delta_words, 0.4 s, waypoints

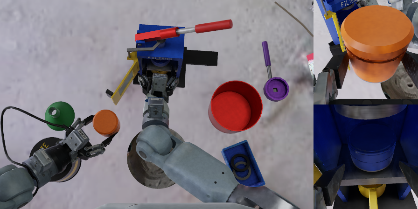R 8 1192 361, 5 47 88, 100 1 -7, 77. L -135 1059 152, 68 47 57, 65 0 -76, 66. Camera 1329, 0 98 19, 100 0 0

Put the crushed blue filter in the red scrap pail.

R right 4 up 2 away 32 tipaway 1 tipright 1 close 41 L right 0 tipaway 0 close 41
